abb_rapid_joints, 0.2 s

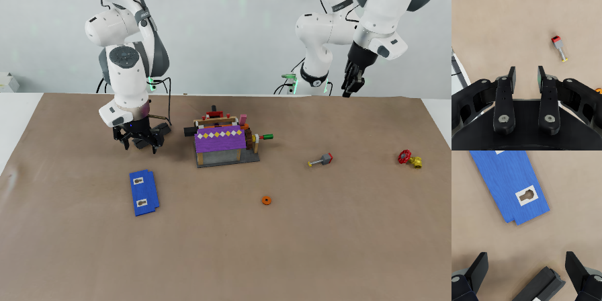R joints 42 -2 -26 -135 -9 136 31, 495 -277 84, 9 -6 -99, -14 -99 5, 88. L joints -12 -32 2 -136 1 105 -87, 385 368 253, 0 0 -100, 98 -18 0, 33. Camera 1073 -34 853, -60 3 -80, 2 100 3
T_ROB_R: MoveAbsJ [41.8,-2.2,-26.2,-134.8,-8.7,136.0,31.1], vmax, fine, tool0;
T_ROB_R: g_MoveTo 87.5;
T_ROB_L: MoveAbsJ [-12.3,-31.8,2.2,-135.8,0.5,104.6,-86.8], vmax, fine, tool0;
T_ROB_L: g_MoveTo 33.4;

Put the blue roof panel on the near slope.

T_ROB_R: MoveAbsJ [40.3,9.1,-27.1,-124.1,2.2,133.0,7.4], vmax, fine, tool0;
T_ROB_R: g_MoveTo 87.4;
